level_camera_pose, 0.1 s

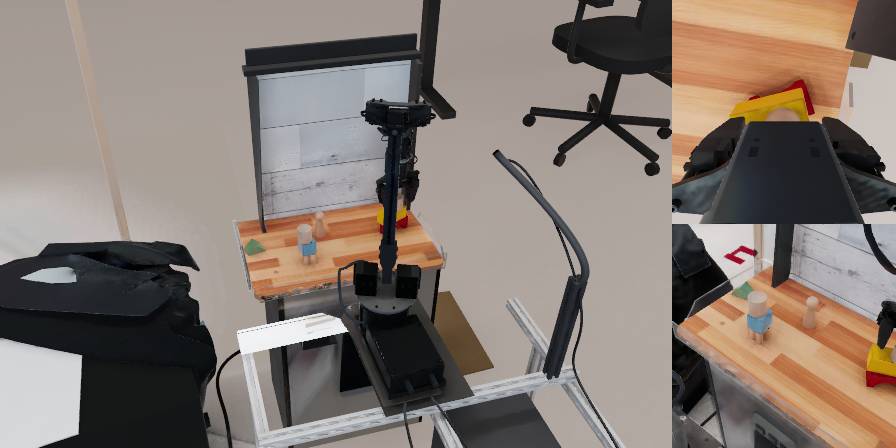R 131 756 1143, 0 100 1, 91 0 41, 56. Camera 839, 0 59 81, 100 0 0
R533689536500600501591500541056

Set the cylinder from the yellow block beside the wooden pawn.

R532690536500600500591500541019
